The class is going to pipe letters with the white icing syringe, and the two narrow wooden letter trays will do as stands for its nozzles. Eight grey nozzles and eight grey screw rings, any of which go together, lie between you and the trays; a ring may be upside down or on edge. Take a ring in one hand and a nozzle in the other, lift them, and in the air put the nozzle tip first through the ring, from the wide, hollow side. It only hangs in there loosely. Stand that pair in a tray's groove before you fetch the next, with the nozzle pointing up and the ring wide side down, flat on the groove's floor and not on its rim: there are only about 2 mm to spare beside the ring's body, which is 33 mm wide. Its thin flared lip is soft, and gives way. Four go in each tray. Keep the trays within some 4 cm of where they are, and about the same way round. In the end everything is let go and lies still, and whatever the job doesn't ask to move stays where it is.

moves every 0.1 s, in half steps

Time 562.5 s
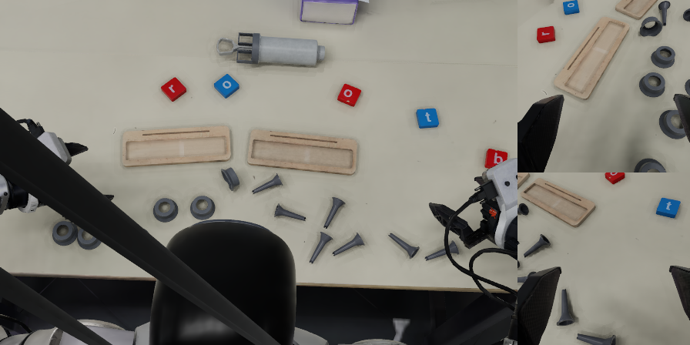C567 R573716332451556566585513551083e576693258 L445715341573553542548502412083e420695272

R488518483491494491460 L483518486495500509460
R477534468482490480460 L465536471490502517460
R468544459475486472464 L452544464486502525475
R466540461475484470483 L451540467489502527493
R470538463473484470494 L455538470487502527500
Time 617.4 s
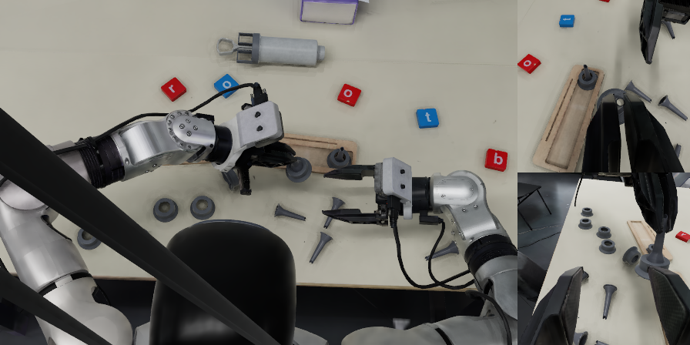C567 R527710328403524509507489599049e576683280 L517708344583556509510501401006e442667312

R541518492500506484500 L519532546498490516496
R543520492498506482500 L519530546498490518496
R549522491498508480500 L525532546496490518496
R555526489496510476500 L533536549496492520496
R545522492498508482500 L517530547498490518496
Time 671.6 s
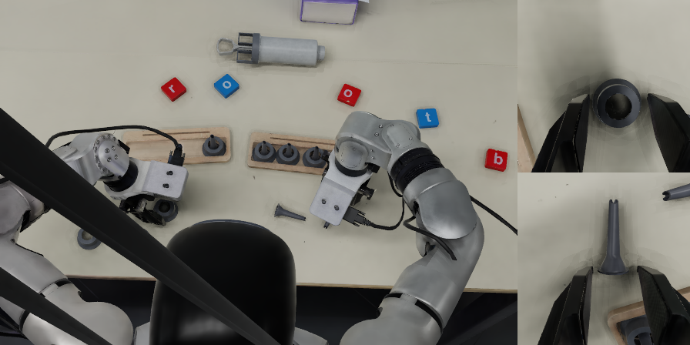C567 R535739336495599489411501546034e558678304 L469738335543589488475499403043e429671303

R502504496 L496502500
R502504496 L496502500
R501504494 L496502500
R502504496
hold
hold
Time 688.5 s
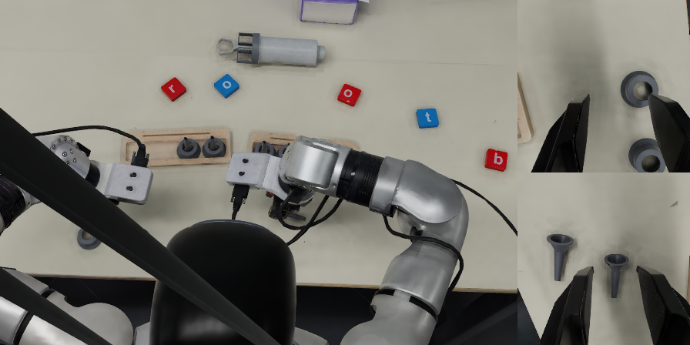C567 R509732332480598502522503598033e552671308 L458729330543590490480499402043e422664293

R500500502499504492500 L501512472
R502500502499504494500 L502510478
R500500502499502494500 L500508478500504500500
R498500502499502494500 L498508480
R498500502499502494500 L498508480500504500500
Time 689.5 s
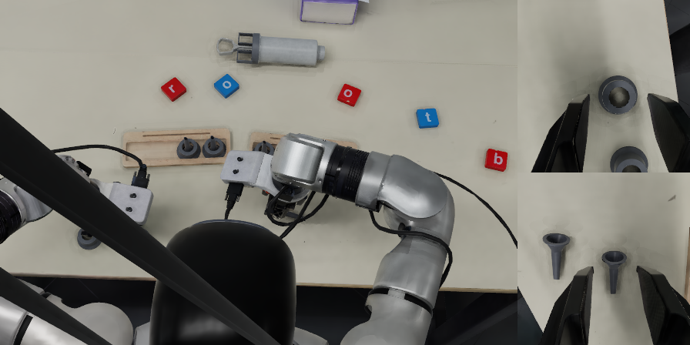C567 R509732333487599502525502597033e548670309 L458731324543590490477500403043e421663290

L497504494
L498502496
hold
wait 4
R498512500 L502512502
R498522502 L502520502
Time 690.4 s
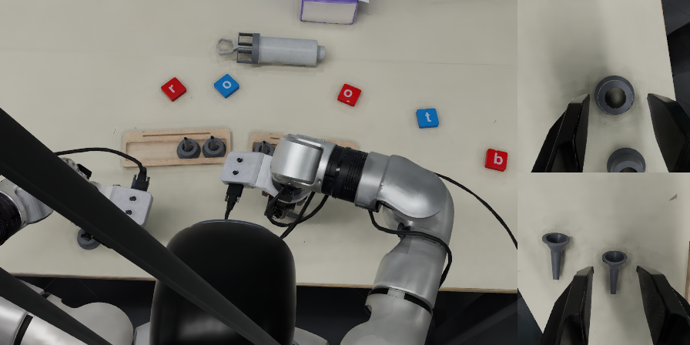C567 R509733332488599501525502597033e548671310 L458732323543589489476499403043e421664290

R498528502 L502524502
R502526504 L498522502
R502522502 L498520502
R502520502 L498518502500502500500
R500520502 L500516502
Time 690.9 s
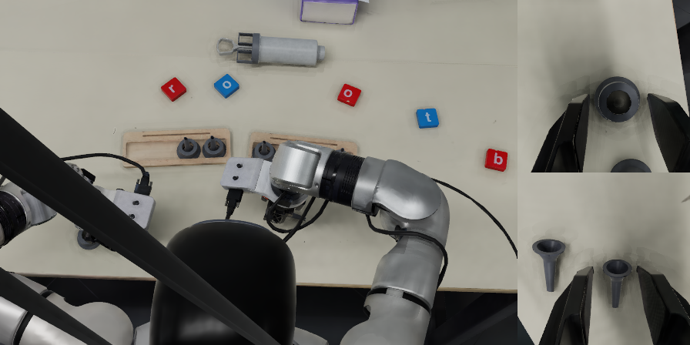C567 R509738332488599501525502597033e547673310 L458736324543589489476500403043e421666292

R500520502 L500516500
R502514502 L500512500
R502508502 L498508500
R502504502 L500504500
R502504500
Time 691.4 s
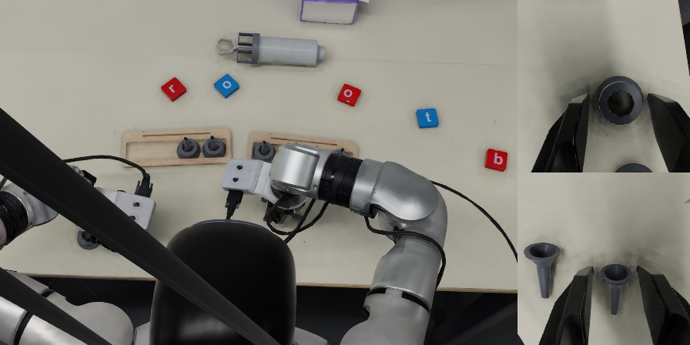C567 R509740333488599502525502597033e547674310 L458738324544589489476500403043e422667293

R500504500
R500504500
hold
hold
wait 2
R500500498500500500477 L498500500500500500477
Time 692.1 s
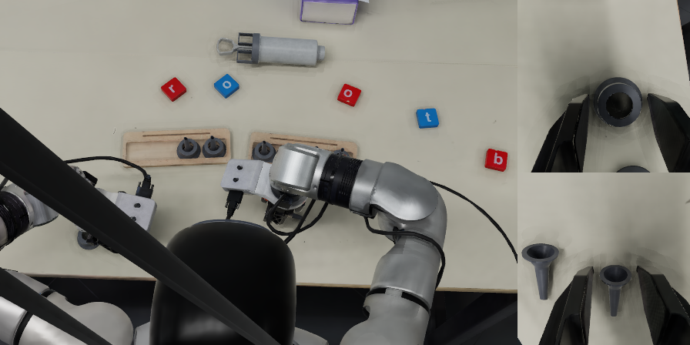C567 R509740333488599502525501597028e547675310 L458739324543589488475499403038e422667293

R500500500500500500477 L498500502500500500477
R500500500500500500487 L500500500500500500488
R502500500500500500490 L500500500500500500490
R500500500500500500490 L500500500500500500490
R500500500500500500490 L500500500500500500490
R500474504502498498490 L500486500
R498446504504492496490 L502472500
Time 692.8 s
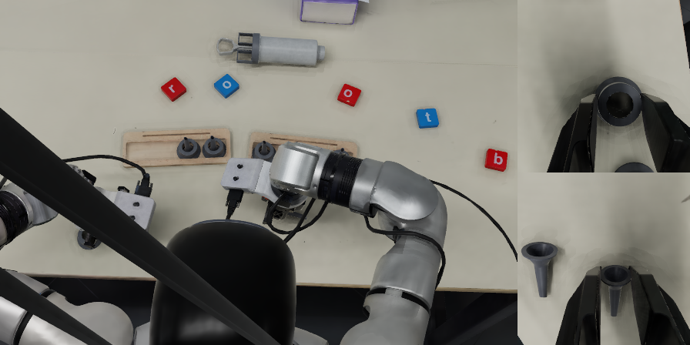C567 R509739333488599502525501597021e547674310 L458738324543590489476500403032e422666293

R497444508507478493490 L506464503
R495460511511468489490 L513464509
R498476516515460487490 L519464514498494496490
R500480518517458484490 L522464516495490494490
R498482518517456484490 L524464520493486493490
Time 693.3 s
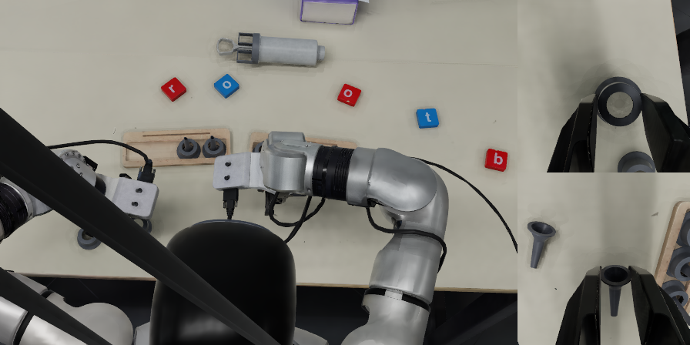C567 R508730336495599510499490599021e545664310 L460731326544589489478499402032e422664293

R498482520517458484490 L526464522491486491490
R498484520517458484490 L531464525491486491490
R498484518517458484490 L533466529493486491490
R498484518517456484490 L533466529493486493490
R498482518517456484490 L533466529493484493490
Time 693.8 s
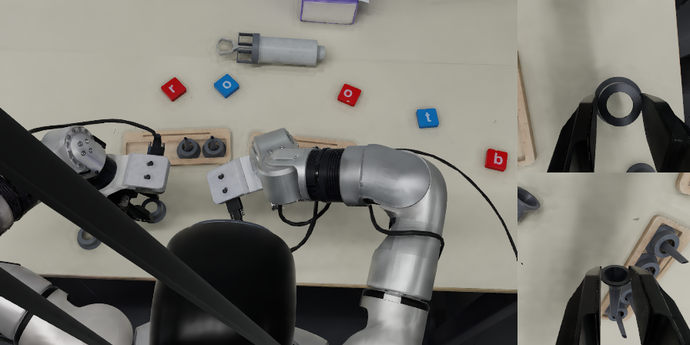C567 R508727339501598520469481593021e543659310 L466725330548587487485494401032e424663295

R498484520518460482490 L533464531493484493490
R498484520522464480490 L533464531493484491490
R500482520524466478490 L531464531493486491490
R500482520526466475490 L531462531493486491490
R502482520526468475490 L533462533493486491490
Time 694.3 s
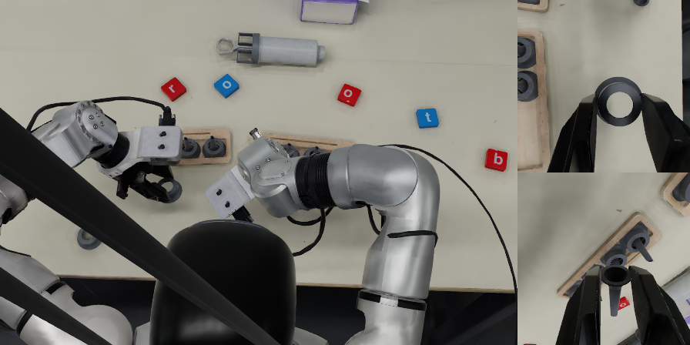C567 R507723342507593535441475577021e540654309 L472719336553584487495488401032e427662300

R502484520526468475490 L533462533493484491490
R502484520526468475490 L533462533493484491490
R502484520526468473490 L533460531493486491490
R502484520526468473490 L533460531493486491490
R504484520528468475490e486494497 L533460533495486490490
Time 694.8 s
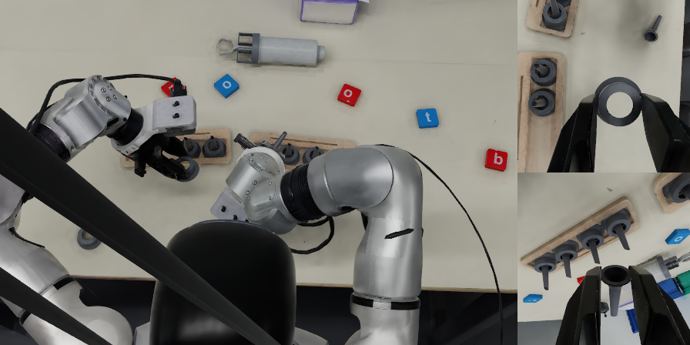C567 R507720346512582556417477551021e534650308 L479713343558580488505481402032e433661305

R504484520528468475490e486496499 L533460533495486490490
R502482520528468475490 L533458531495486490490
R504484518526468475490 L533458531495484490490
R504484518528470475490 L533458531493484491490
R506486516528470475490 L535458533493486491490
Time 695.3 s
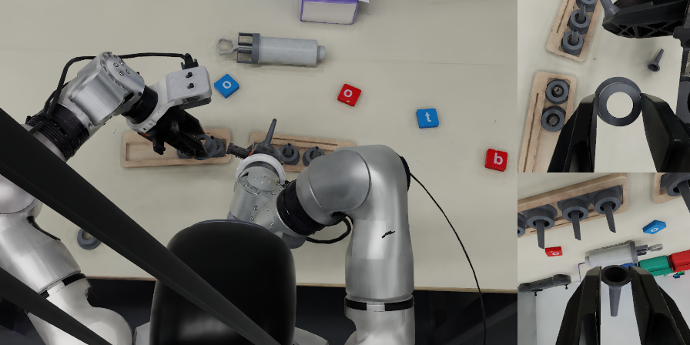C567 R506718348508568572404486525021e529649308 L485707348562577489514476404032e439660309

R506486516528468475490 L533456533495486490490
R508486517528470475490 L531456533495486488490e532500515
R508486517528470473490 L531456531495484488490e532500515
R508486515528470473490 L531458531495486490490
R510484515528470475490 L525462532495484492490
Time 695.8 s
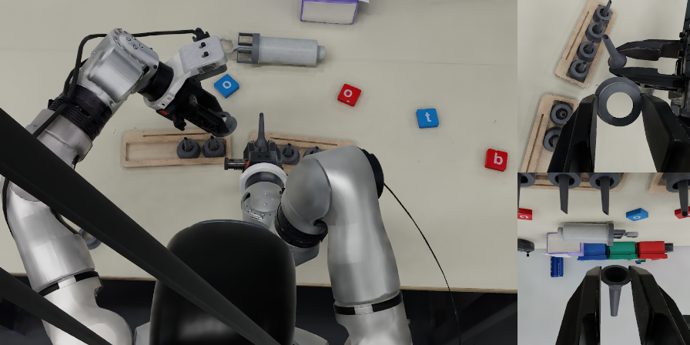C567 R505716350499553585400501498021e524650307 L492700354568573491521469407032e446660313

R511488513518482482490 L516470525499490494490
R513488515520482482490 L516474521497490494490
R511488513522478480490e589530524 L520476518497490494490
R503488510520476482490 L515478515500492496490
R490486505520474480490 L512478515499490494490
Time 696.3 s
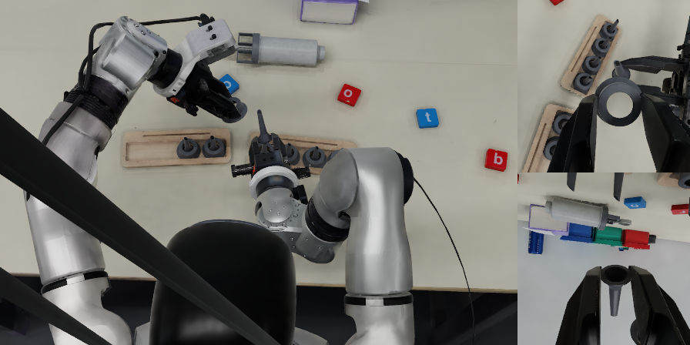C567 R506715352491543590402513484021e532655310 L495698358570572493527466410032e452660315

R498492504516478482490 L517478512497492492490
R505496506516480482490 L519478512497492492490
R507496507513486487490 L513480511499494494490
R505498506513484485490 L511486505499494494490
R507498505515482485490e530512501 L514494503497494494490
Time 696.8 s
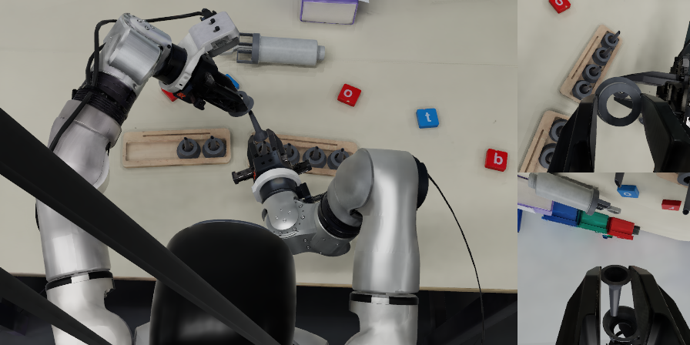C567 R506714353482535592407524472021e536657310 L498697359572569495530462412031e454660315

R506500503516480482490 L516498498497492494490
R502498502513486487490 L508498501498494496490
R500498502507494493490 L506494499
R508502503 L504492502
R510504503 L504492502
